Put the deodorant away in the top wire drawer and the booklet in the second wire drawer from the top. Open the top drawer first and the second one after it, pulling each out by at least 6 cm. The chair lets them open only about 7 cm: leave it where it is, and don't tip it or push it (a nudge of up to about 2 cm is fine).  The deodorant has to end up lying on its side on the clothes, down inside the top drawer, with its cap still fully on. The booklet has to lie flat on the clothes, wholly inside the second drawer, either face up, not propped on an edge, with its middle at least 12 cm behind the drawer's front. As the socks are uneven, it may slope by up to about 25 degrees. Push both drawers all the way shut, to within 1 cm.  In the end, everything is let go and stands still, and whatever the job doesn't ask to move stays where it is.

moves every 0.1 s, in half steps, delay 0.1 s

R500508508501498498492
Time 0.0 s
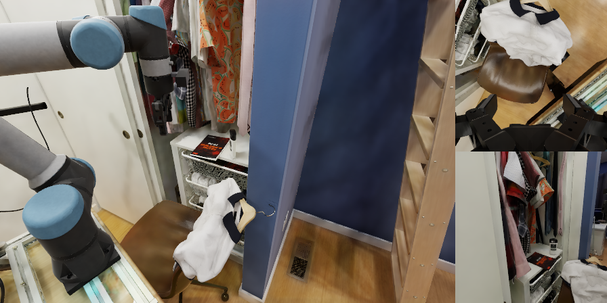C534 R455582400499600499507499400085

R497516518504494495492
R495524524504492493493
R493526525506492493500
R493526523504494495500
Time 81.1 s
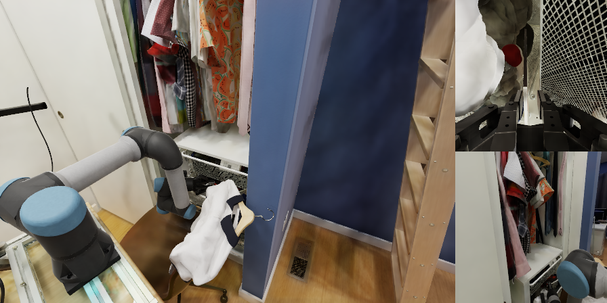C534 R478714483593525527519404522021

R476490491
R469490491
R471490492
R472494488500498500484
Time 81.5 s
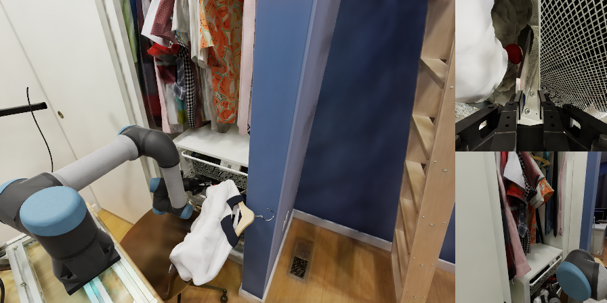C534 R473713481593524527519404522021

R473498484500498500484
R472500481500500500485
R472500481
R473502480
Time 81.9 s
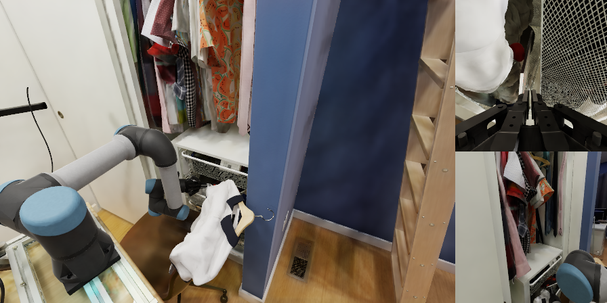C534 R468713479593524527519404522004

R480502484
R480506482498500501500
R479510479497500503490
R476514476494500505496
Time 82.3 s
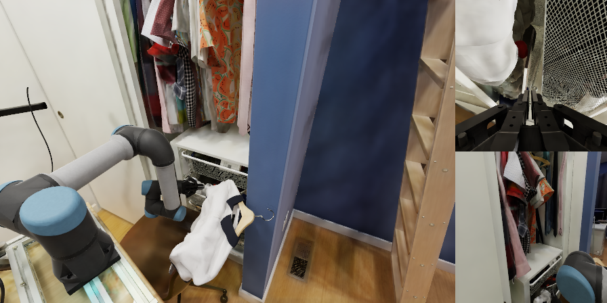C534 R464713476593525527519404522004

R475512478496500505496
R477512479494500505500
R480508482
R484512485495500503500
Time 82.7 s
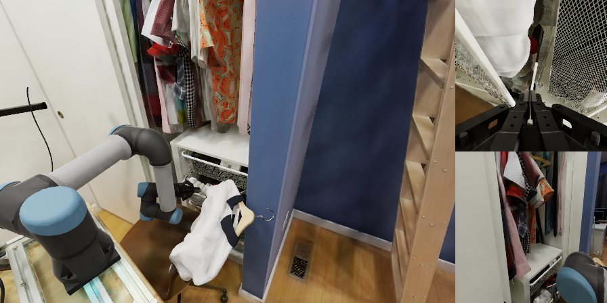C534 R460716472592528526522406525001

R485514485496502505499
R485518485496502505499
R487516486496500505499
R489514488
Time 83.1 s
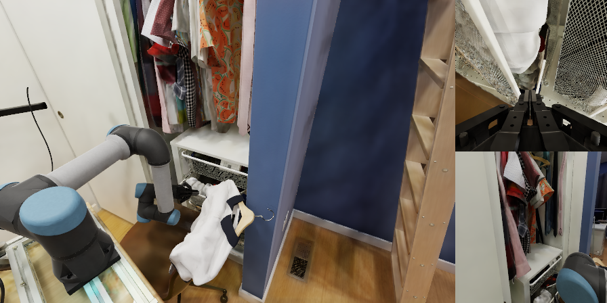C534 R457718470592531525525407526001

R489514486495500503499
R489514488
R492510491
R495510494
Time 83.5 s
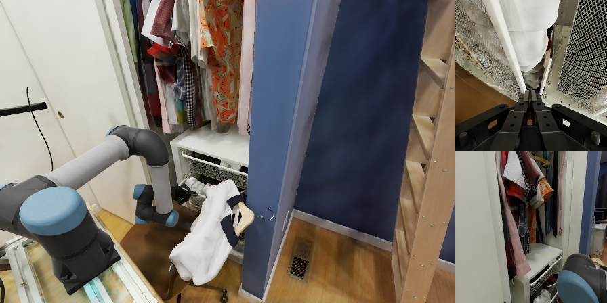C534 R456720468591533524526408528001

R499512498
R499514498
R498514499
R499514498
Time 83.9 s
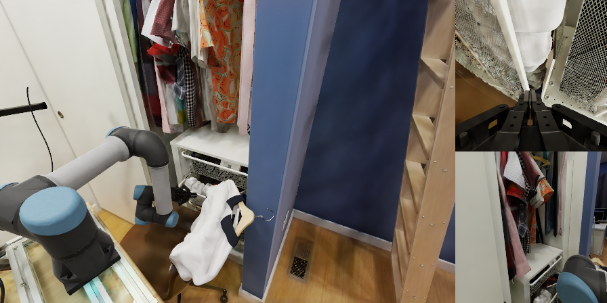C534 R455721468591533524526408528001

R499514498
R499512498
R499510498
R499510498
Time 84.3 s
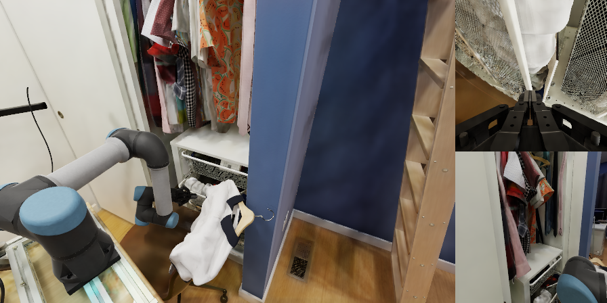C534 R455723468591533524526408528001

R499510498
R501510498
R499510498
R499510498
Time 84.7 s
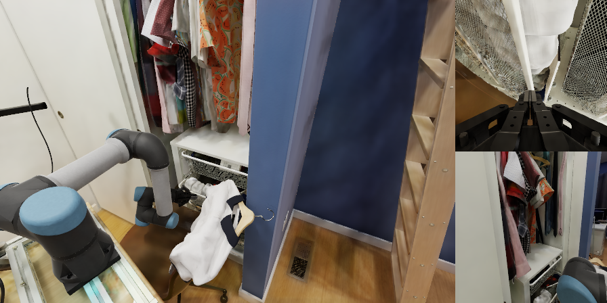C534 R455724469591533524526408528001

R499510498
R501510498
R501510498
R499510498
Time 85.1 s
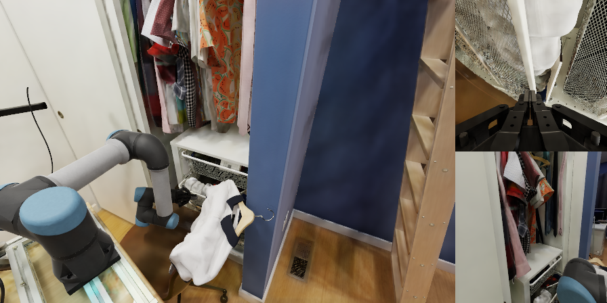C534 R455725469591533524526407528001

R499510498
R499508496
R501506496
R501504496
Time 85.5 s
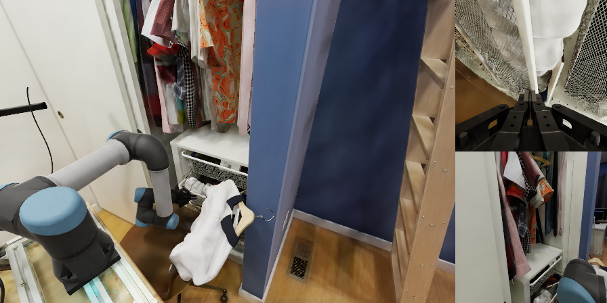C534 R455726469591533524526408528001

R501504496
R501504496
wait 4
R505500510
R510500522
R514500529
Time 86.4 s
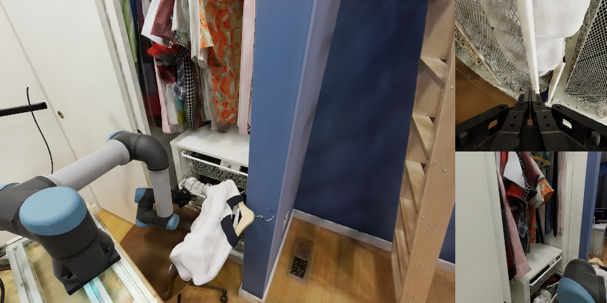C534 R456727469591533524526408528001

R516498532
R512498522
R512496524
R512496524
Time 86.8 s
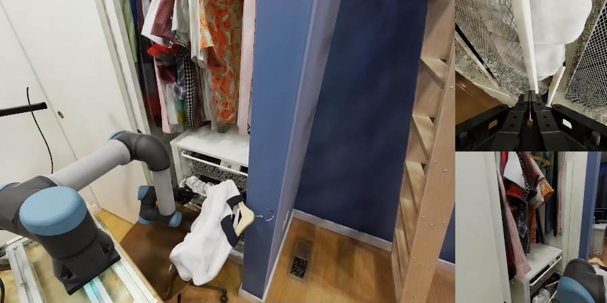C534 R458727474591533524526408529001

R514496529
R513496527
R512496524
R510496522
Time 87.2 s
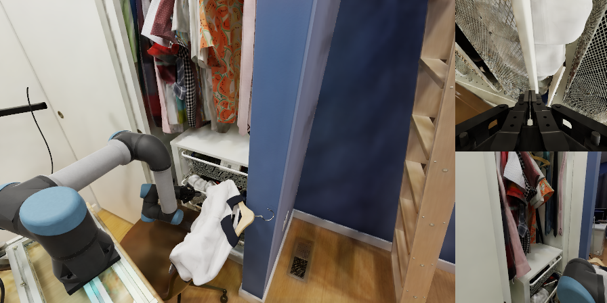C534 R460727477591533524526408529001

R509496519
R509496519
R510496517
R508496517
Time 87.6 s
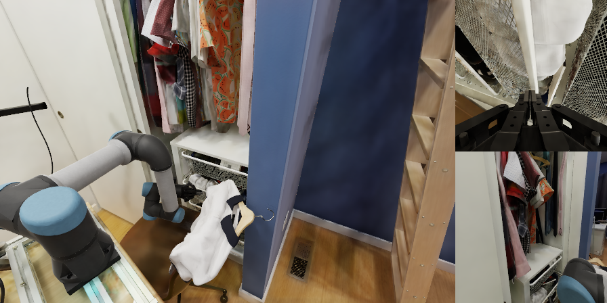C534 R461727480591533524526408529001

R508496515
R506496514
R506496514
R504496514
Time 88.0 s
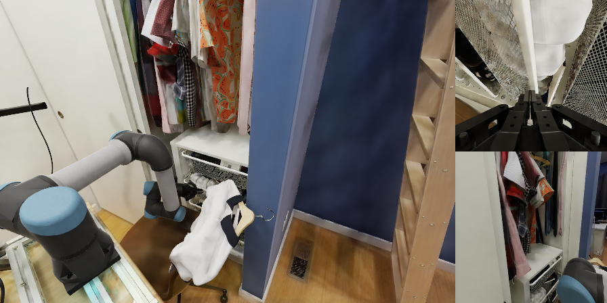C534 R462727482591533524526408529001

R505496512
R505496512
R505496510
R504496509
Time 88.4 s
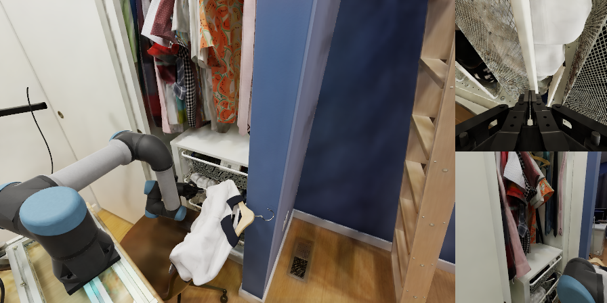C534 R463727483591533524526408529001

R504496509
R504496509
R504496509
R504496509
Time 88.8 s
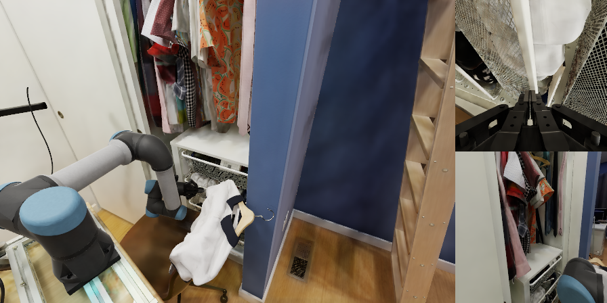C534 R463727484591533524526408529001

R505496510
R505496510
R504498509
R504498509
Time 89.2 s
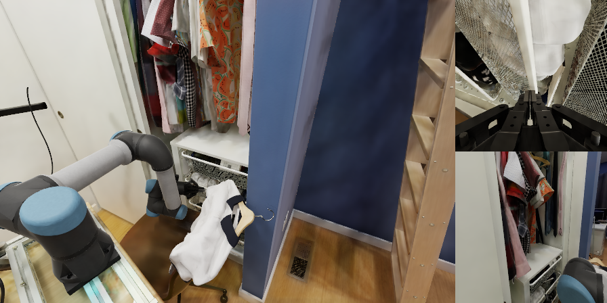C534 R464727485591533524526408529001

R504498509
R502498507
R501498504
hold
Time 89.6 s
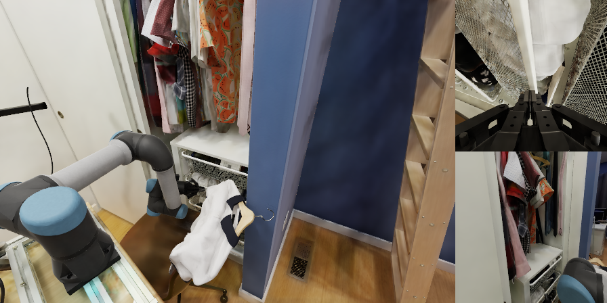C534 R464727486591533524526408529001

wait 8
R494496492499500502520
R489494482499500502520
R483492474500500500519
R481492474500500500507
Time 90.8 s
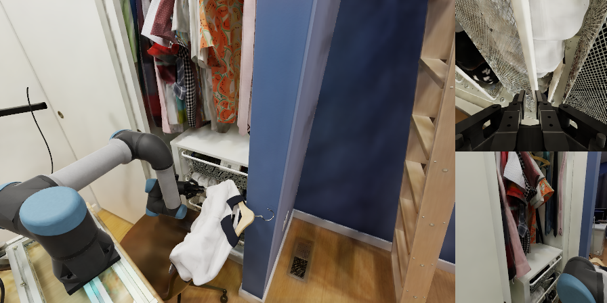C534 R463726484591534524527408529018

R485494481
R479484473500500500522
R471474464501500498522
R461464453500500500540
